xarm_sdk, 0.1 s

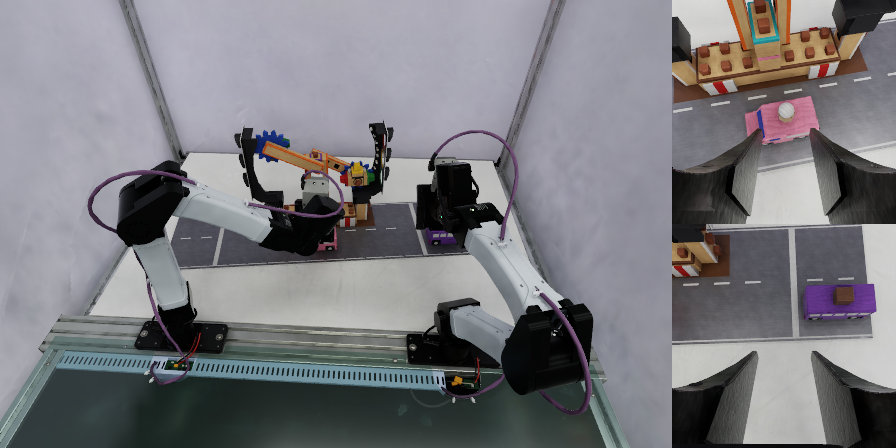R 248 -262 179, 84 7 -54, 8 -100 -1, 48. L 269 12 125, 93 -5 -35, -6 -100 0, 43. Camera -459 -83 819, 72 5 -69, 6 -100 -1
right.set_servo_cartesian([247.8, -261.6, 179.3, -179.3, -57.5, 4.2])
right.set_gripper_position(469)
left.set_servo_cartesian([268.6, 11.7, 124.7, 179.8, -69.3, -3.1])
left.set_gripper_position(416)

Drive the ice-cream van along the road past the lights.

right.set_servo_cartesian([252.3, -259.3, 185.7, -179.4, -60.0, 5.8])
right.set_gripper_position(470)
left.set_servo_cartesian([270.2, 13.8, 124.5, 181.5, -69.5, -3.9])
left.set_gripper_position(408)
